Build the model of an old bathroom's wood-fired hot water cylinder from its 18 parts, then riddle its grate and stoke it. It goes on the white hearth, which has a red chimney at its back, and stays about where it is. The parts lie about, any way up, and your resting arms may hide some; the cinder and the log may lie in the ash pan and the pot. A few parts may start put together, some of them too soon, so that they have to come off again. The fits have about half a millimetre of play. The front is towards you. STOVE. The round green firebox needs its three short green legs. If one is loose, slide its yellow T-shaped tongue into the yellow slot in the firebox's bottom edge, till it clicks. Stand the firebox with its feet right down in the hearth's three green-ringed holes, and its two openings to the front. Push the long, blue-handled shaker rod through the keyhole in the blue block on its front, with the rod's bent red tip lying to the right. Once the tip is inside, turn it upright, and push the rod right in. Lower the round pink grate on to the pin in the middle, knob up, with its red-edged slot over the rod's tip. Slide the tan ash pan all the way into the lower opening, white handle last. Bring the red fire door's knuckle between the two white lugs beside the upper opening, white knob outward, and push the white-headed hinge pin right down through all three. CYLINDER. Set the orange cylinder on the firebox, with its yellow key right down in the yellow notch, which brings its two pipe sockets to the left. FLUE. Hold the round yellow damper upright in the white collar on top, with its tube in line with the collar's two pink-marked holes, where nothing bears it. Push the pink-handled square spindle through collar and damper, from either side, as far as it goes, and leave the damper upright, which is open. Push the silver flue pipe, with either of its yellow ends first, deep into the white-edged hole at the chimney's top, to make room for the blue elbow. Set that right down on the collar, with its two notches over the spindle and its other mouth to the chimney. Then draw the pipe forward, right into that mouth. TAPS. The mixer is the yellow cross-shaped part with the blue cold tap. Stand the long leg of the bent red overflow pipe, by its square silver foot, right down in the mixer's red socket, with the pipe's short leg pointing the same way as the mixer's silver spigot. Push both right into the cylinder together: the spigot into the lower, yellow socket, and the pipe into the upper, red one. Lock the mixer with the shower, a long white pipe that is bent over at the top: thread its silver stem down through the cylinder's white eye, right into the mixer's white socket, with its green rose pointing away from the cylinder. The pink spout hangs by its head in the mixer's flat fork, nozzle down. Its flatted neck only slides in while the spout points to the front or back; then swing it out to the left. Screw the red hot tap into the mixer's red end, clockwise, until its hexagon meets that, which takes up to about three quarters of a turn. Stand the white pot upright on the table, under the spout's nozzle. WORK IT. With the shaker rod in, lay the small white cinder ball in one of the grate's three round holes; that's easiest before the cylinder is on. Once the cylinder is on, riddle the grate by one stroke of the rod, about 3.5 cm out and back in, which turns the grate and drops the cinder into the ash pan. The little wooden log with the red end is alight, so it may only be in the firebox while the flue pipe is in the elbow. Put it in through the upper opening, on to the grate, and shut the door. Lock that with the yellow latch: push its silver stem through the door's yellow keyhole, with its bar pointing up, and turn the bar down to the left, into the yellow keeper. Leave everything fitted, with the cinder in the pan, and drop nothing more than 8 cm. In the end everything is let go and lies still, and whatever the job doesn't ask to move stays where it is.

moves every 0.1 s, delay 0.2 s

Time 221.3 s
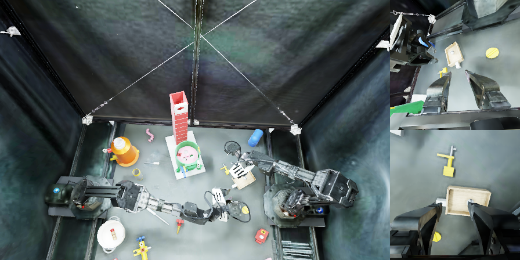C564 R567786335495600501418497442038 L556786310563556554524552418034

R520516495498506497500 L504484502501500497500
R518514496498505497500 L504484502501500497500
R515512496498504497500 L504484502500500497500
R513511496498504497500 L504484501500500496500
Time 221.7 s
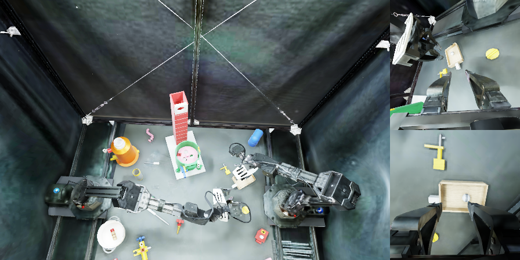C564 R572789333496600501415497448038 L556786310564555554524552418034

R513510496498504497500 L504484502501500496500
R513511496498503497500 L503485502501500497500
R511509497499503497500 L503484501500500497500
R508507497499502497500 L503484501500500497500
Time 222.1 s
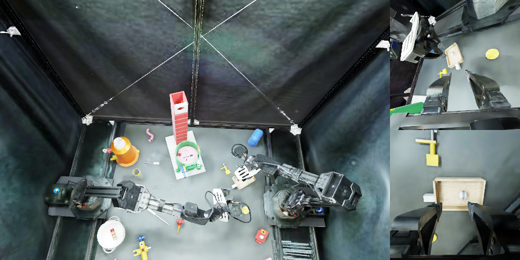C564 R575791333497600500413498450038 L556785310564555554524552418034

R506506498 L503484502501500497500
R505506498 L504483502501500497500
R505505498 L504483502501500496500
R505506498 L504483502501500496500
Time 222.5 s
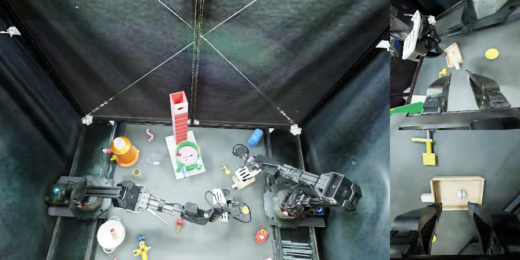C564 R575792332498600500412498452038 L556786309564555554524552418034

R505506498 L504483501501500497500
R506506498 L503484502500500497500
R505505498 L503485501500500497500
R505506497 L503484502501500497500
R505506497 L504484502501500497500
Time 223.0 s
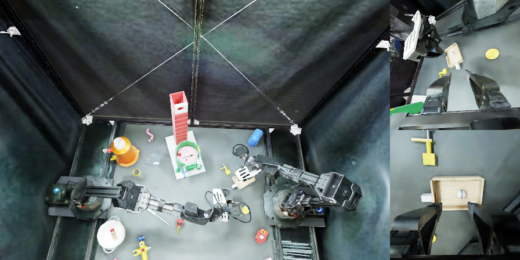C564 R575792332498600500412498452038 L556786309564555554524552418034

R505506498 L503484503501500497500
R505506498 L504484502501500496500
R505506498 L504484502501500496500
R505506498 L504484502501500497500
R505506498 L503485502501500497500
R505505498 L503485501501500497500
R505505498 L503485502501500497500
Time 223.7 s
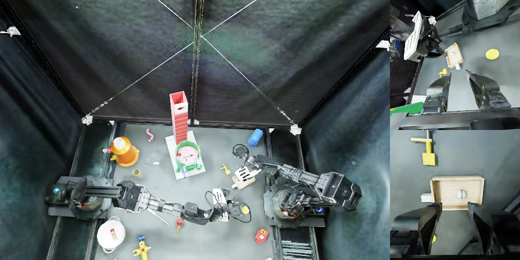C564 R575792332498600500412498452038 L556785310564555554524552418034

R505505498 L503485501500500497500
R505506498 L503485502
R505506498 L503485501501500497500
R504505498 L504484501501500497500
R505505498 L504484501501501497500
R505505498 L503485501501501497500
R505506498 L504484501501500497500
R505506498 L503485502501500497500
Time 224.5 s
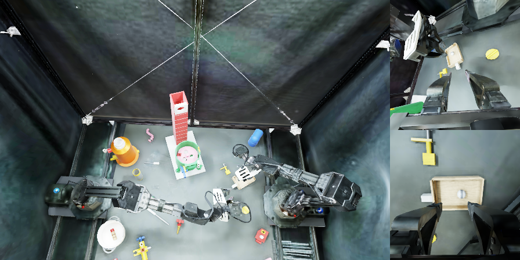C564 R575792332498600500412498452038 L556785309564555554524552418034

R505506498 L503484502501500497500
R505505498 L504484502501500497500
R505506498 L504484501501500497500
R505506498 L504484501501500497500
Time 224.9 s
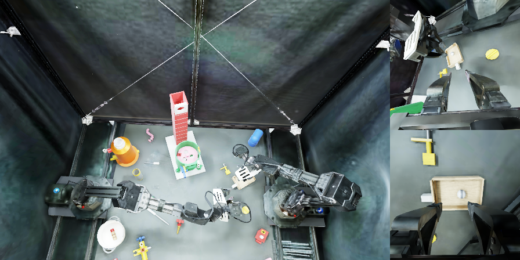C564 R575792332498600500412498452038 L556785310564555554524552418034

R505505498 L503485501501500497500
R505505498 L503486501501501497500
R505506498 L503485501501501497500
R505506497 L503486501501500497500
R505506498 L502486502
R505506498 L502486503
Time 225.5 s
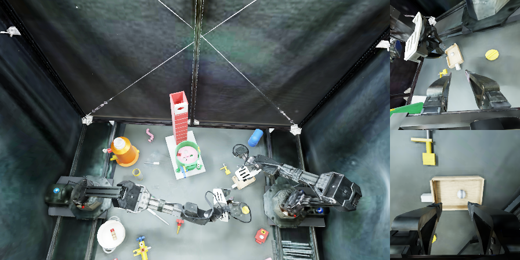C564 R575792332498600500412498452038 L557785309564555554524552418034

R505505497 L503486501501500497500
R505506498 L503486501
R507510499 L503485502501500497500
R508515500498500498500 L503485501500500497500
R510522500498499498500 L503486502
R512525500498500497500 L503486502501500497500
R510520498498500497500 L503485503501500497500
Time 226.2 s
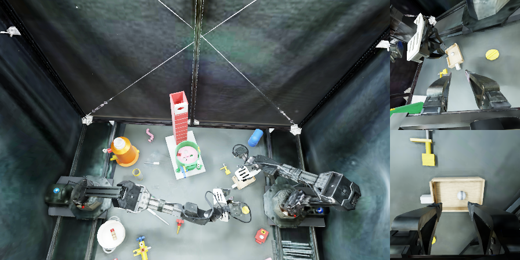C564 R575794333497600500412498452038 L556785309564555554524552418034

R508518497498500497500 L503486502501500497500
R508518497498500497500 L503486501501500497500
R508518497498500497500 L503486502501500497500
R508514496498500497500 L503485502501500497500
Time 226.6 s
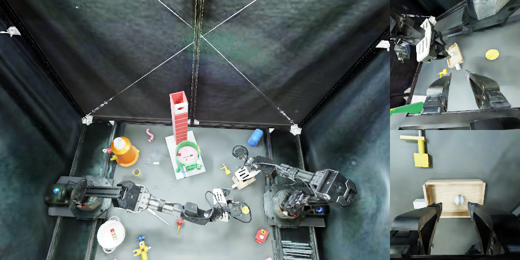C564 R576799333497600500412498452038 L556785310564555554524552418034

R508513497498500497500 L503486502
R508514496498500497500 L502486501
R508515496498500497500 L503486501
R506510497 L502486501
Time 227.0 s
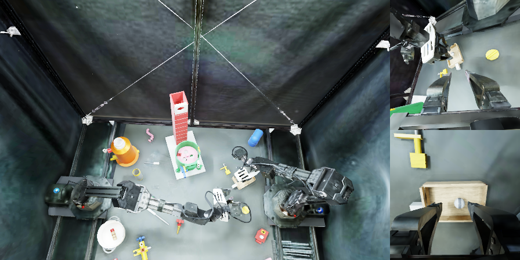C564 R576802334498600500412498452038 L557785310564555554524552418034

R505506498499500498500 L503486501501500497500
R505505497 L503486502501500497500
R505505497 L503486501
R506505497 L503486501
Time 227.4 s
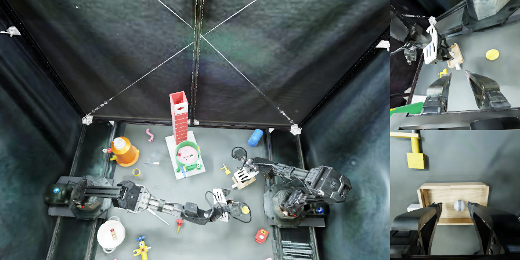C564 R576803334498600500412498452038 L557785310564555554524552418034

R505505497 L503486501
R506505497 L503486501
R506505497 L503486502
R506505497 L502487502
R506505497 L502486502
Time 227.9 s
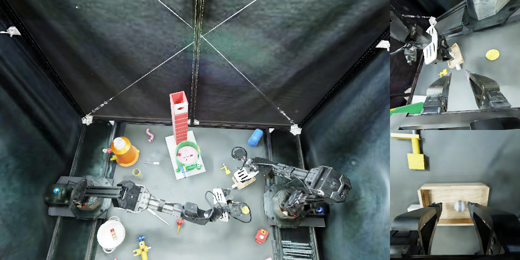C564 R576803334498600500412498452038 L557785310564555554524552418034

R507505497 L502487502
R506505497 L502487501
R506505496 L502487501
R506505497 L502488501
R506505497 L503486500
R506505497 L502488501
R506505497 L502488500
R506505497 L502488501
R506505496 L502487501
R505505496 L501489502
R506505496 L502488501
R506504497 L502488501
R506504497 L501489501
R504503498 L502488500
R504503498 L502488500
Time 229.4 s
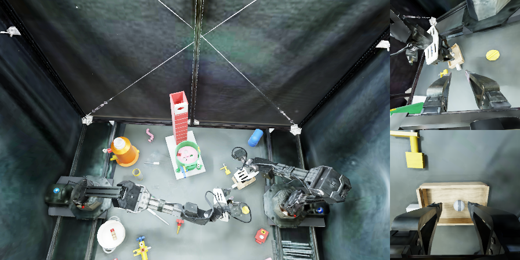C564 R577804333498600500412498452038 L557785310564554554524553418034

R503503499 L502488502
R503503498 L502487502
R502502499 L502488501
R502501499 L502488500
R502501499 L502488501
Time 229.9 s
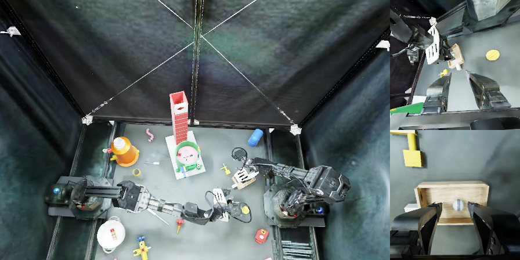C564 R577804333499600499412499452038 L557785310564554554524553418034

R502501499 L502488500
R502501499 L502488500
R502501499 L502488501
R502501499 L502488501
L501489502
L501490500
L502490501
L501491500
L501491501
L501491501
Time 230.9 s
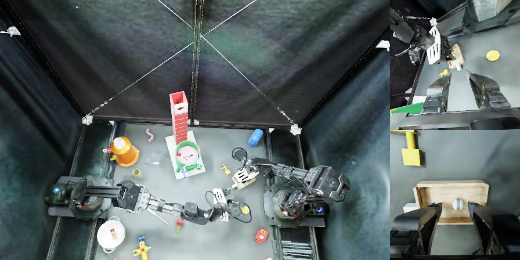C564 R578804333500600499412499452038 L557784310565554554525553419034

L501491501
L501492500
R501502499 L501491501
R502504499499501500500 L501491500
R501502499499501500462 L501491500
R498499501500500501462 L501491501
R498499501501500501477 L501493500
R498499501501500501484 L501494501
R498499501500500500484 L501494500
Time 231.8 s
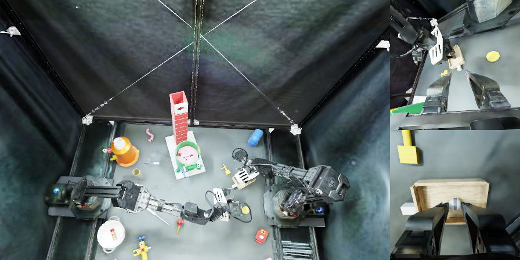C564 R578805332500600498412499452017 L557783310565553554525552419034

R498499501500500501484 L501494500
R498499501 L501494500
R498499501 L501495500
R498499501 L501497500
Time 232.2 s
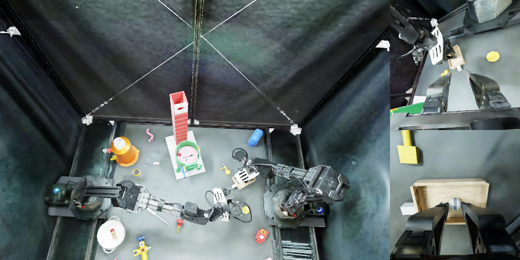C564 R578805332500600498412499452017 L557783310565553554525552418034

R498499502
R498499502
R498498502
R498499502
R498499501
R498499501
R498499501
R498483502 L484484506496497499500
R497466502 L468470510493494499500
R494456503501497501490 L456463515491492499500
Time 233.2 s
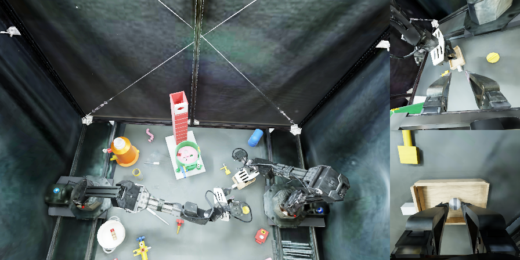C564 R578805332500600498412499452017 L557781310565553554526551418034

R491455504501494502490 L451468516491492500500
R482461506501490501490 L452480515492493501500
R475466507501487501490 L457488512492494502500
R471470508501485501490 L461494511493494503500
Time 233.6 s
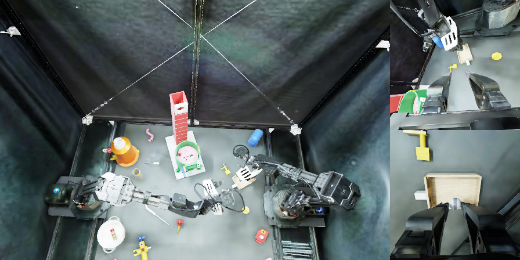C564 R577792333500600498414499449017 L543765315563556554535541416034

R467472509501485501490 L461499510493494502500
R464473510501486501490 L461502511493494502500
R461473510501487501490 L461505510492495502500
R471480507501491501490 L472508507495497503500
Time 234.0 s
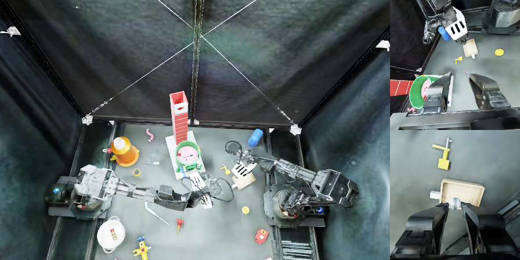C564 R569783336500600498424499435017 L530758319560561553542533415034

R471481507501491501490 L471512508495496503500
R465480509501490501490 L467516508494495503500
R460478511501488501490 L462516510493494502500
R470482507501492502490 L472516508495496503500
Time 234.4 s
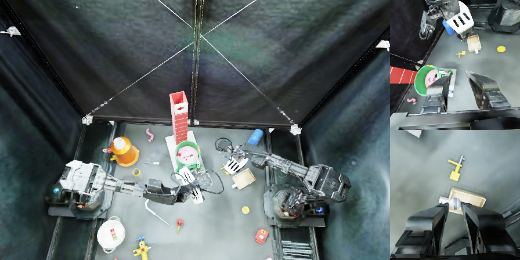C564 R559777339501600498432499427017 L520756322558564551546525415034

R469483507501492502490 L472521508495497503500
R465481509501490502490 L468525508494496503500
R459478510502488502490 L462527509493495503500
R469483507501492502490 L472524507495496504500
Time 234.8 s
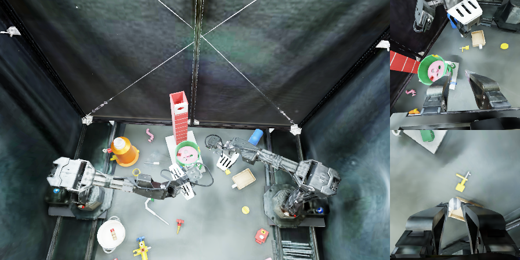C564 R549772342502600498440499420017 L510757325556567549552518416034

R469484506501492502490 L473527507495497504500
R464483509501490502490 L470533506494496504500
R458480509501488502490 L465535509493495503500
R469483505501492502490 L474530507496497504500
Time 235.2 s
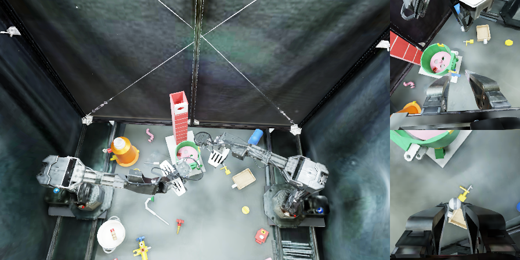C564 R538768346502600498449499414017 L500761329554570547556511418034

R469485506501491503490 L474533506496497504500
R463484507502488503490 L471537506495497504500
R457483509501486503490 L467541508494496504500
R469486505501490502490 L476533507497498505500
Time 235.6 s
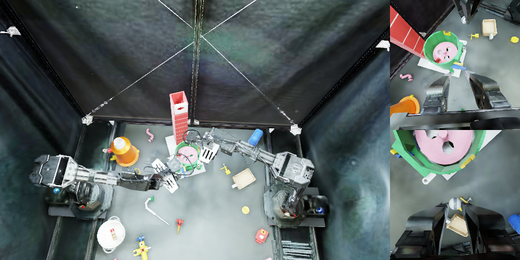C564 R529766349503600498458499409017 L493765331553572545560506420034

R472489504501489503490 L487524502499500505500
R471491504501487503490 L493519498500501506500
R471491505501487503490 L495517498500501505500
R477491503501491503490 L495517498500501505500
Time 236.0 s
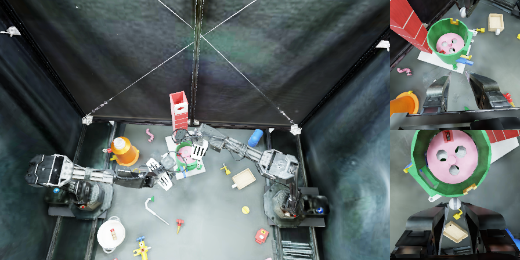C564 R517764353503600498473499404017 L486771334552573544563502422034

R484495501502493503490 L495518498500501505500
R489498499501494503490 L495517497499501505500
R491499498501495503490 L494518497499501506500
R491498499501496503490 L495518497500501506500
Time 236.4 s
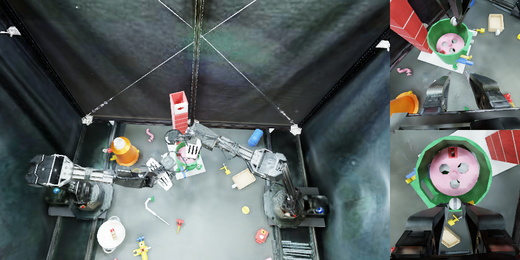C564 R511766355504600498483499401017 L486771334552573544563502422034

R492497498501496503490 L496517498500501506500
R493496498501496503490 L495517498500501505500
R493493497501496503490 L496517498500501505500
R494489498501498503490 L496517498500502505500
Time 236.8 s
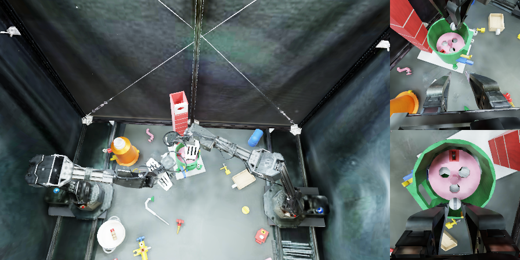C564 R510770355504600498487498401017 L486771334552574543563501423034

R495485498501499504490 L495518498500501506500
R495484499502500504490 L495517498500501505500
R495485499502500504490 L495518498500501506500
R495485498501500504490 L496517498500501505500
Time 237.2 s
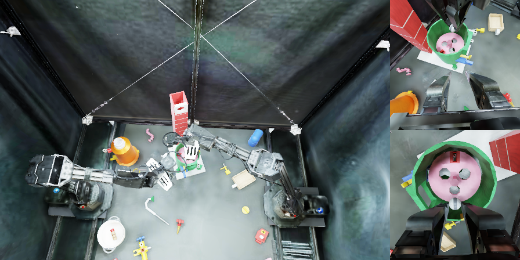C564 R509770355504600498488498401017 L486771334552574543563501422034

R495485498501499504490 L495518498500501506500
R495485499502500504490 L495517498500501506500
R495485498501500504490 L495518498500501506500
R495485498501499504490 L496517498500501505500
R495485499501499504490 L497517498500502505500
R495485499501500504490 L496517498500502505500
R496486498502500504490 L496517498500501505500
R496486498502499504490 L495517499500501506500
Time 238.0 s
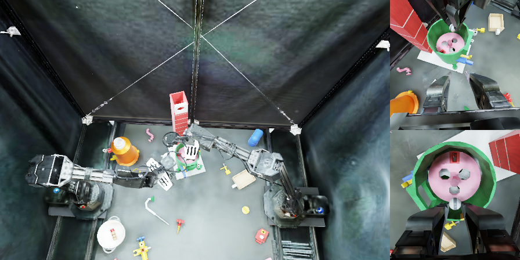C564 R509770355504600498488499401017 L486771334552574543563501422034

R496486497501499503490 L495517499500501506500
R497486498501500503490 L495518499500501506500
R497486498501500503490 L495517498500501505500
R496486497501499504490 L495517499500501505500
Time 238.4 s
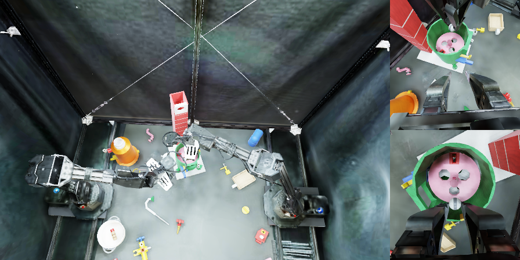C564 R509770356503600498488499401017 L486771333552574543563501422034

R496486498501499504490 L496517498500502505500
R496486498501499504490 L495517499500501505500
R497486498501500503490 L495517499500501506500
R497485498501500503490 L494518499500501506500
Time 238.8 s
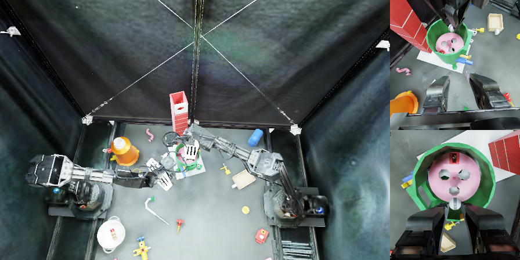C564 R509770356503600498488499401017 L486771333552574543563501422034

R496486497501500503490 L494518499500501506500
R496486499502499504490 L495517499500501506500
R496486499501499504490 L495517499500501505500
R496487498501499504490 L495517499500501505500
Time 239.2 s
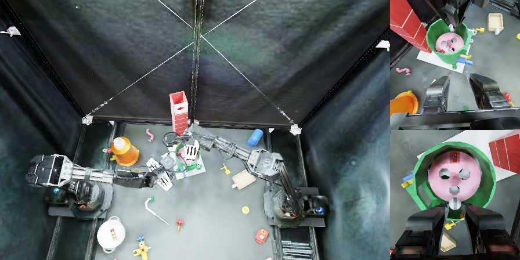C564 R509770355504600498488498401017 L486771333552574543563501422034

R496487498501500503490 L495517499500501505500
R497486498501500503490 L495517499500501506500
R497486498501500503490 L495517499500500505500
R496486498502499504490 L495518499500500506500
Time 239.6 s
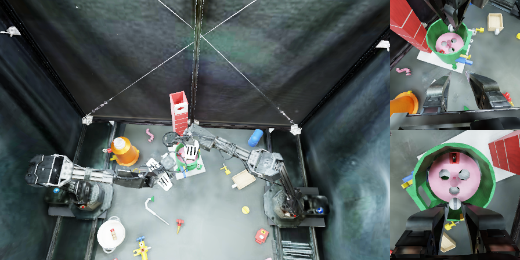C564 R509770355504600498488499401017 L486771333552574543562501422034

R496486499502499504490 L496517499500501505500
R496486498501499504490 L495517499500501505500
R497487497501500503490 L495517499500501505500
R497487497501500503490 L495517499500501506500
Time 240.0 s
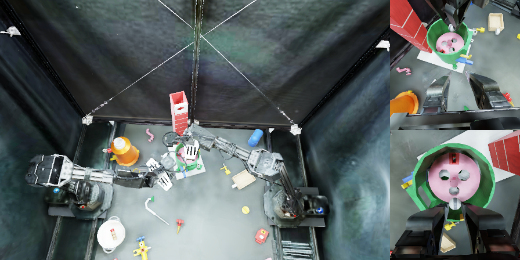C564 R509770356503600498488499401017 L486771333552574543563501422034

R497486498501500503490 L495518499500501506500
R498496496501499503490 L495517499500501505500
R498504496501500503490 L496517498500501505500
R498507495501500503490 L495517499500501505500
R498503495501499503490 L495517499500501505500
